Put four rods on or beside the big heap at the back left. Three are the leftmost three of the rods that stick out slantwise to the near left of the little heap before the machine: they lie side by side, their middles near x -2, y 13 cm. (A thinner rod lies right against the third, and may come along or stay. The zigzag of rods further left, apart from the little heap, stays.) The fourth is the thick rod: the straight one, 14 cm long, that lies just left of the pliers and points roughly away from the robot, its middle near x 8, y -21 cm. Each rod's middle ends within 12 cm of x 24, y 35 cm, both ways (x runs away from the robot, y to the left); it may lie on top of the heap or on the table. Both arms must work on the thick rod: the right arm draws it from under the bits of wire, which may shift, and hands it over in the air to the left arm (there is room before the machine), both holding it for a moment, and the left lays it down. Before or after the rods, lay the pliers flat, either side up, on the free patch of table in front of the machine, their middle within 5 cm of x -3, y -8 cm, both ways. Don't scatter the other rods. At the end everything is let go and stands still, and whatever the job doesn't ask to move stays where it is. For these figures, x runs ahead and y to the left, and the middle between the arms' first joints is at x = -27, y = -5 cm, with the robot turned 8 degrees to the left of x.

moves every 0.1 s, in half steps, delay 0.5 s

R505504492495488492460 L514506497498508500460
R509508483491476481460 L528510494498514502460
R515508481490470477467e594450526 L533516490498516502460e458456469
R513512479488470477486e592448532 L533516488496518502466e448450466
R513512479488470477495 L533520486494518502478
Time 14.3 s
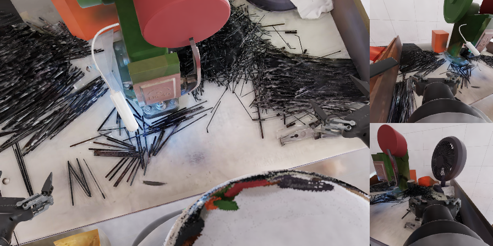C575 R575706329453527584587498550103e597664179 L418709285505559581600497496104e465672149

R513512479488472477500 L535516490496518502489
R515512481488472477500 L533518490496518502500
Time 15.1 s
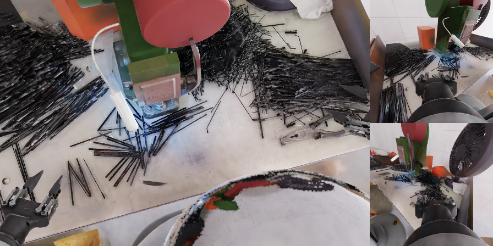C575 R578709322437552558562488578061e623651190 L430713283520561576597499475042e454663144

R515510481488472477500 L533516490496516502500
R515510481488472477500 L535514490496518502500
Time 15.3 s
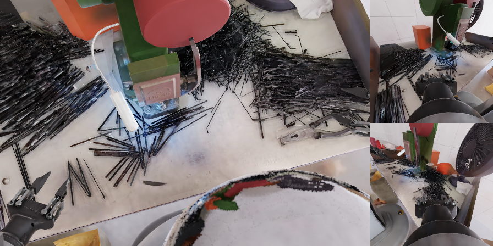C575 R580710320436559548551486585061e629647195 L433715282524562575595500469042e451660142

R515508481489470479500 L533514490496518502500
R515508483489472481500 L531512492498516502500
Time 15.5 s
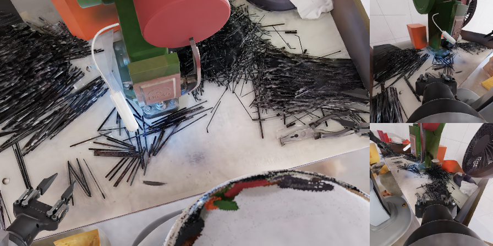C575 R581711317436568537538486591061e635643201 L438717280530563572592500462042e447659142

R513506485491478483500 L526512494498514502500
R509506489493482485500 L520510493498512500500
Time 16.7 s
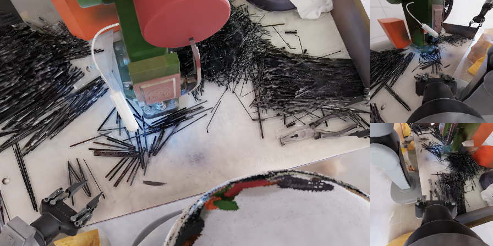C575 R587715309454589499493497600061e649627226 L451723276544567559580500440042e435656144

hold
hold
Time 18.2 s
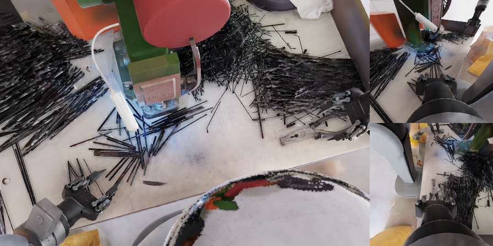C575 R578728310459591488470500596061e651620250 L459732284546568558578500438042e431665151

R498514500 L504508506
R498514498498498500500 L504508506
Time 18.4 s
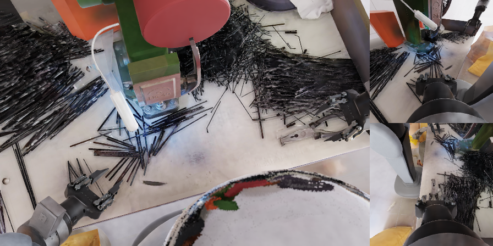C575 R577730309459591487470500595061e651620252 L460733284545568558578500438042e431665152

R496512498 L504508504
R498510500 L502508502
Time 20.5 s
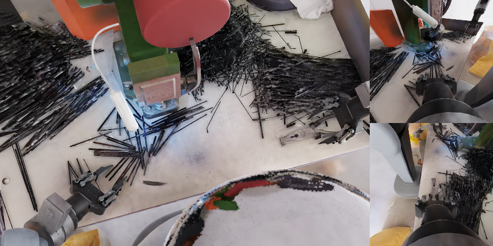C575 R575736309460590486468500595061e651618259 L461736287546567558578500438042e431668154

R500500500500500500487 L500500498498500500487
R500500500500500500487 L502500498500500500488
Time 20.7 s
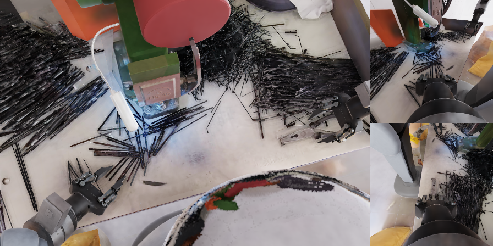C575 R575736309460590486468500595055e651618259 L461736287546567558578500438036e431668154

R500500500500500500494 L502500498500500500491
R500500500500500500494 L500500498500500500492
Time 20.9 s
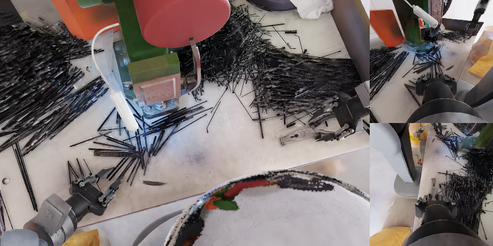C575 R575736309460590486468500595047e651618259 L461736286545567558579500438029e431668153

R500500500500500500494 L500500500500500500495
R500500500500500500504 L500500500500500500495
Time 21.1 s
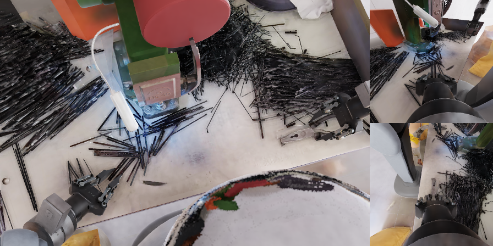C575 R575736309460590486468500595043e651618259 L461736286545568558579500438018e431668154

R500486500 L498492498492500505504
R500474500 L496484494485500511500
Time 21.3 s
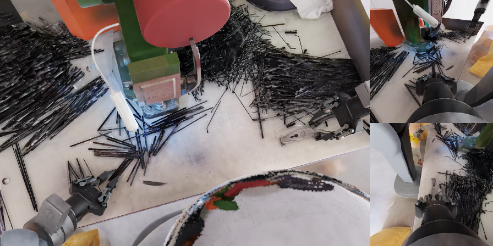C575 R575736309460590486468500595043e651618259 L461736286545568558579500438015e431668154

R496466506 L496478498481502519500
R495464508 L498476498483504519500
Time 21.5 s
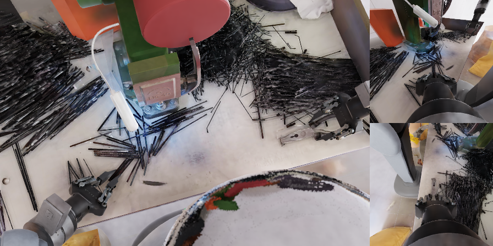C575 R575736309460590486468500595043e651618259 L461736286545568558579500438014e431668153

R496478506 L502480504489502511500
R496478506 L498480498489502507500e692632541
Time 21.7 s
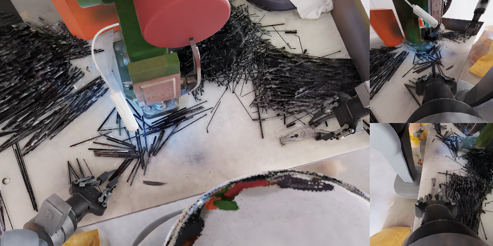C575 R576736309460590486468501595043e651618258 L461736286545569557579500439014e431668154

R498472504 L491478489485504509500e713648554
R496472506 L492462495490500503500e663614557
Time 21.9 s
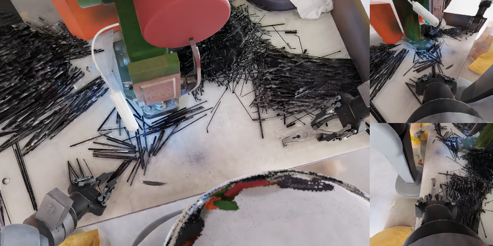C575 R576733308460590485468501595043e651619256 L460736285541575552579499439014e427668156

R496480506 L494456500e583562548
R498486506 L495462508502500500500
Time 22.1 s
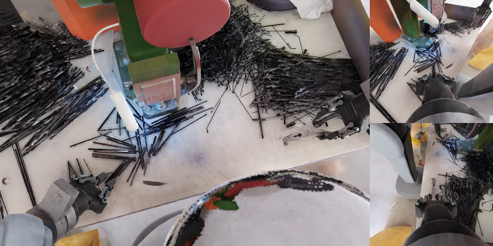C575 R576731308460590485468501595043e651619254 L459734284537580548579500438014e423668158

R498488506 L496476504
R498490504 L498480504502502500500
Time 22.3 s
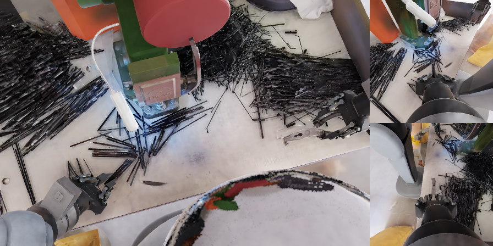C575 R576729308460590485468501595043e651620253 L459733283536582544576501435014e433676160

R496490504 L498482502502504500500
R496492504 L496486502
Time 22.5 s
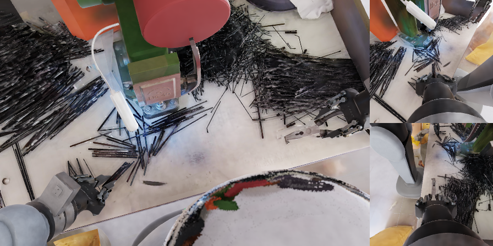C575 R576726308460590485468501595043e651620251 L459730282535584540576499435014e447686165

R496492504 L496486502
R498492504 L498486500
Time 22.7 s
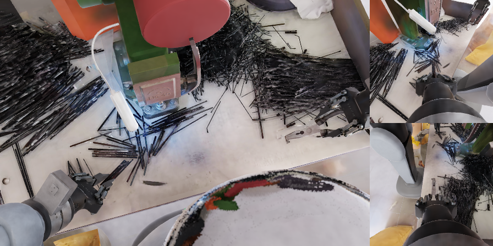C575 R576726309460591486468501595043e651620251 L458727282535585540576499435014e449688167

R498490504 L498488500498502502500
R498492504 L500492500
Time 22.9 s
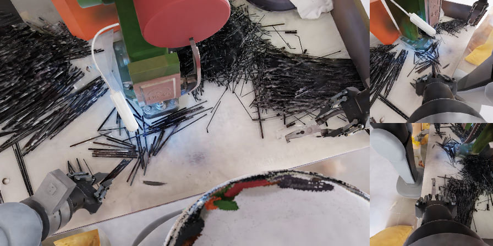C575 R576725309460591486468501595043e651621250 L459725282536584540575499434014e449689168

R496494504 L500496502
R496496504 L500496502
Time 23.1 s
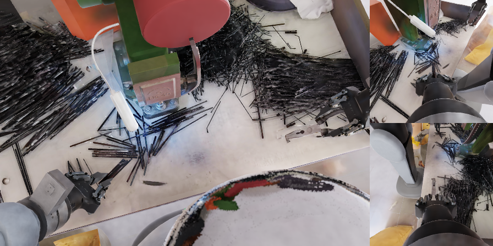C575 R576725309460590486468501595043e651621250 L458724282536584541575500434014e448688168

R496496504 L500496502
R498496504
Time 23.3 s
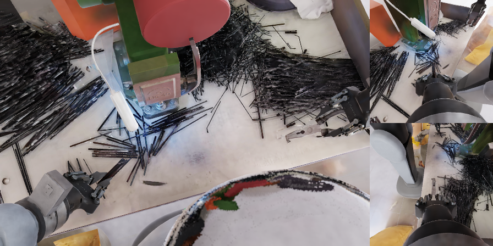C575 R576724309460590486468501595043e651621250 L458723282536584541575500433014e448688167

R498496504
R498496504
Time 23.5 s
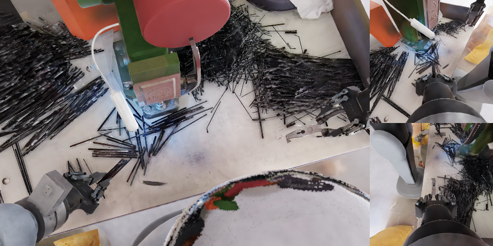C575 R576724309460590486468501595043e651621250 L458723282536584541574501433014e447688167

hold
hold
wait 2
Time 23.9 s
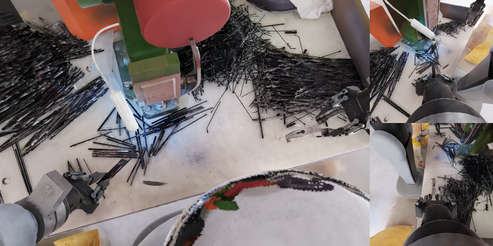C575 R576724309460590486468501595043e651621250 L458722282536584541574501433014e447688167

R470500492 L479500521502500498500
R441502484 L459498541504500496500
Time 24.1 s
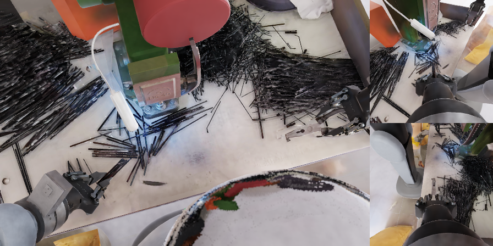C575 R576723309460590486468500595043e651621250 L458722282536584541574501433014e446688168

R433502477 L449504545
R436502474500500500500 L449504545502498496500
R434504473 L449504549504498496500
R436502472 L449504545504498498500e436488526
R436504474 L451504545502498496500e426480521
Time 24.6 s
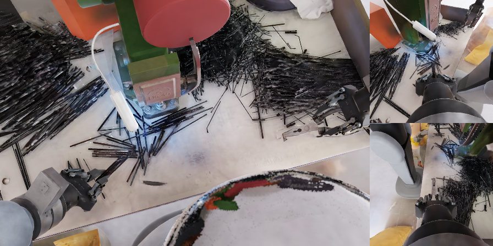C575 R572723309460591487468500595043e651620251 L456722285537583542574501432014e444689170

R434504475498500500500 L447508543502500496500
R438502474 L451506543
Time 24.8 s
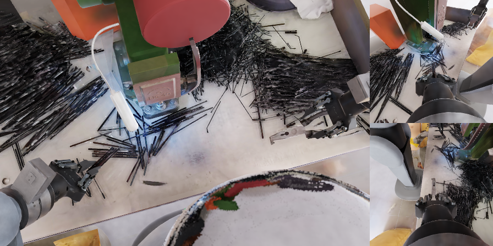C575 R567723307460590487468500595043e651620254 L452722288538582543574501432014e440690173

R440504474 L451504545502498496500e446484528
R434504473500500498500 L449502549504498496500e438474526
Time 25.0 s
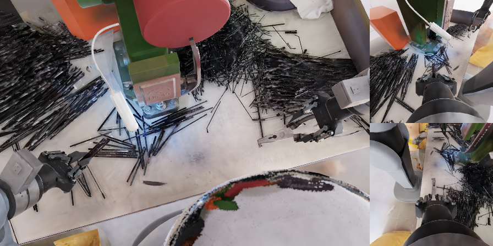C575 R558724305459591488469499595043e650618260 L446721295539580545574502433014e434690178

R438504474 L447508541502498498500
R438502474 L451508543502498496500
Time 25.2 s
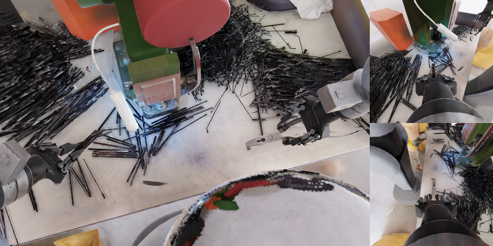C575 R551724303459591488469499595043e649617265 L441721299540579546574502433014e428689180

R435504476498500500500 L451504547502500494500e452478535
R439504476 L451504545502498496500e444470528
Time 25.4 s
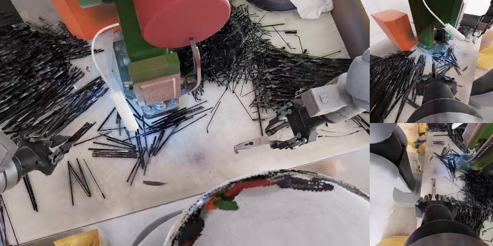C575 R545724301459590488470499595043e647616273 L437721304541578547574501433014e424688184

R439510478 L449520543502498498500
R439514480500500500500e434496582 L459532541
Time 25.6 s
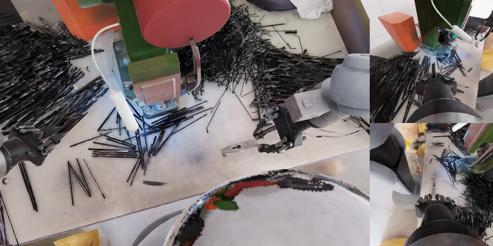C575 R538724299460591488470500595043e644614281 L432721309542577549574502433014e418686187

R445516480e433494576 L459532539e474486532
R473512490 L476520522e473480514
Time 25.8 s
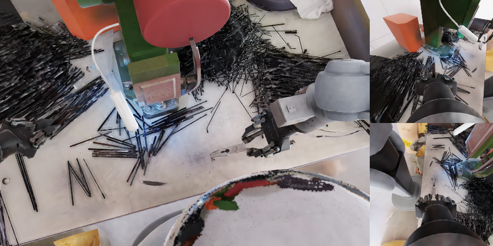C575 R531724297460591488471500596043e640614288 L428721313543575550574501433014e414685191

R486522497 L483524513
R486530499 L489530513
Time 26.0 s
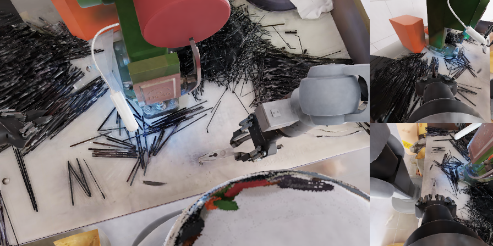C575 R525725295460591487471500596043e635614296 L422721318544574551574502433014e409683194

R486530497e460494535 L489530513
R490524499e460486531 L491526511e490492505
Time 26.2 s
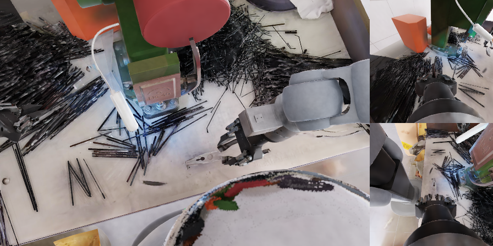C575 R518726293459590487471500596043e629614304 L419723322545573551574502433014e407682197

R496520504 L493522510e488488503
R496516504 L492518505
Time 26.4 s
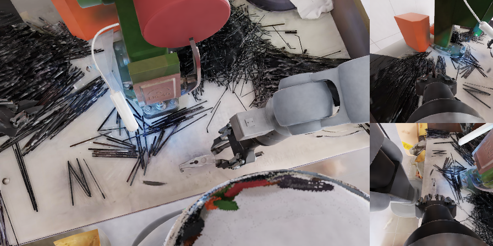C575 R516727292459590487471500596043e624614308 L416725325544573551574502433014e405681199

R496514500 L496514506
R494514500e471488520 L496512506
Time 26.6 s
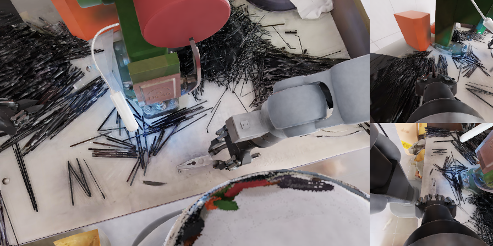C575 R514730291459590487471501596043e622615311 L415728326544574551574502433014e405681201

R494514502e466482522 L496514506
R498514504 L498516506
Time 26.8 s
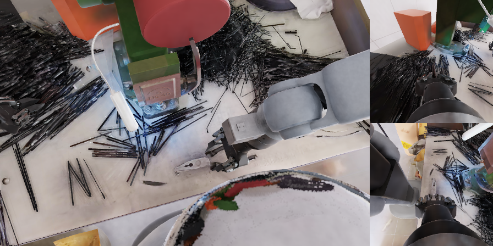C575 R513731291459590487471501596043e618613314 L415729327545573551574501433014e404681201

R498510504 L498512504e492492499
R500506500 L500508502e492492497
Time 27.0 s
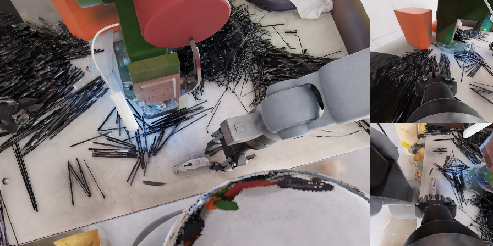C575 R513733292460591487471500596043e617614315 L414731328544574551574501433014e403680202

Re490492505 L496506498
Re490492505 L498504498
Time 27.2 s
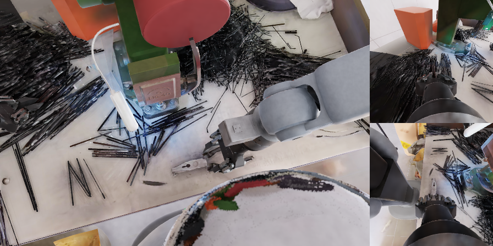C575 R511734291459590487471501596043e614613317 L414732328544574551574501433014e403680203

L498504498
L498504498
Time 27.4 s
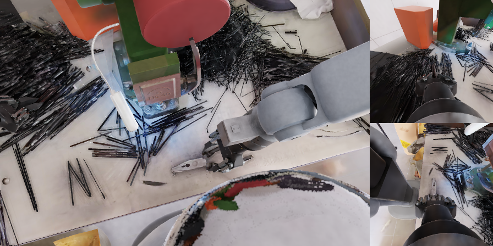C575 R511735291460591487471500596043e612612318 L413733329545573551575501433014e403680203

L498504498
hold
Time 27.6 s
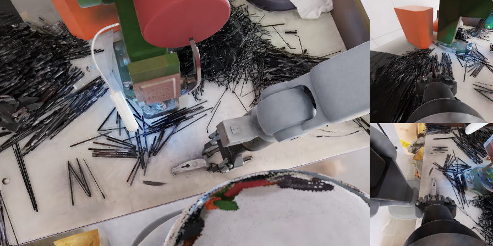C575 R511736291460591487471501596043e611612319 L413733329545573551575501433014e402679203

hold
hold
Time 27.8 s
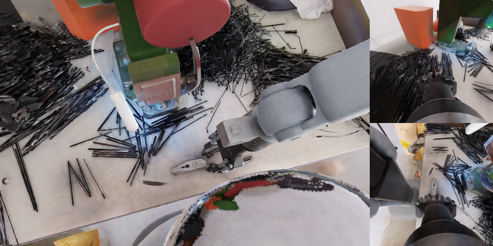C575 R511736291460591487471501596043e610612319 L413733329545573551575501433014e402679203

hold
R500500500500500500518 L500498500502500498521
R500498500500500500518 L500496500502500498521
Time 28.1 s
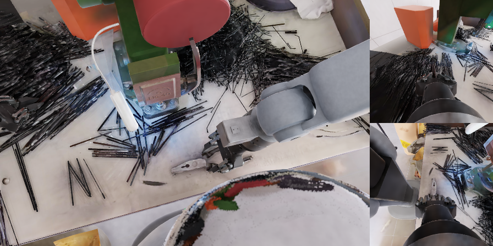C575 R511736291460591487471500596043e610612319 L413733329545573551575501433014e402679203

R506472500498512496514 L503472490506508502516
R512448501496522494500e515458485 L505448480512516507505
R510452503496528494500e511458487 L516442467517524509500
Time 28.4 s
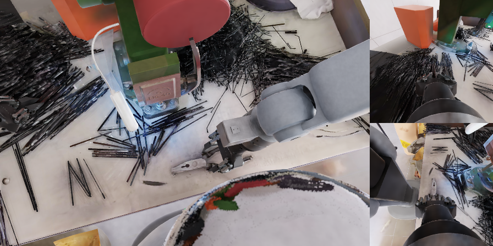C575 R511736291460591487471500596043e610612319 L413734329544574551575501433014e402679203

R518472505495530492500 L533450456519528509500e483464449
R514488499496518494500 L528472470512518507500e486470465
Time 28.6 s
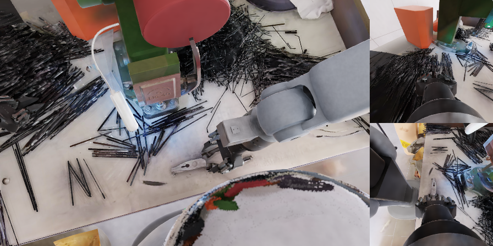C575 R511736292459591487471500596051e611611319 L413733329545573552575501433024e402679203

R512492503498518496500e490474501 L534486470510516507500
R516496503494524494500e486468505 L553492461514522507500
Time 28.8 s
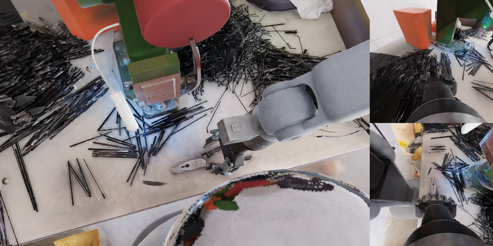C575 R512734292461591488475502597059e612611318 L413732328545573551573502432034e402678202

R518498505496520494500 L549496461514520507500
R516498505496520494500 L549494461514520507500
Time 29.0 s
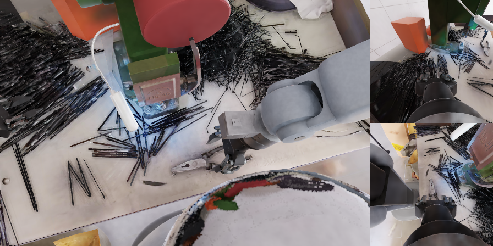C575 R514729293462592491488504599059e613606317 L415725324548570552565511425034e400675197

R520498503495526492500e490476501 L555492458516522507500
R514498503496522494500e480468507 L553492463514518505500
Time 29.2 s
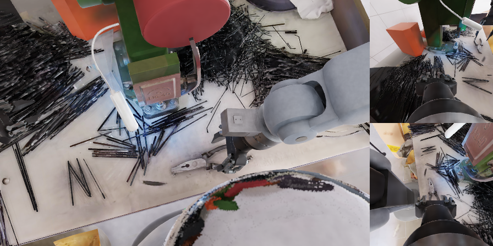C575 R515728293464593493493505600059e614606316 L416723322549570552562515423034e399672194

R518498505496520494500 L551494461514518507500
R520498505494526494500 L557492458515522509500
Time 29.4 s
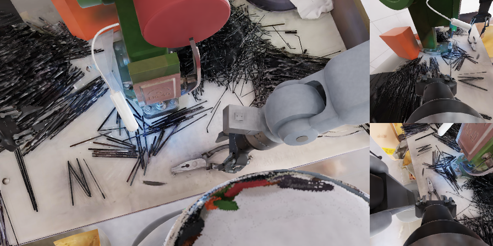C575 R517727294465594495504507600059e613602316 L422722317551569552554521418034e400671189

R516498505496522494500e492482501 L553492461512520505500
R514498503496520494500e484476505 L551492461514520505500
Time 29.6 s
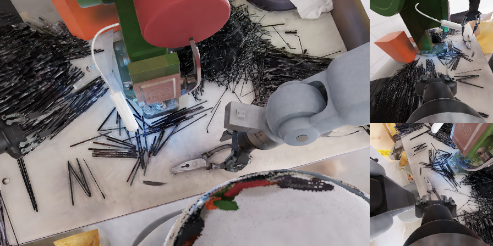C575 R519727294468594496514509599059e613601316 L427722313553568551547527416034e401670185

R522498505497524492500 L553494457516522507500
R518498505496522494500 L551494461512518507500
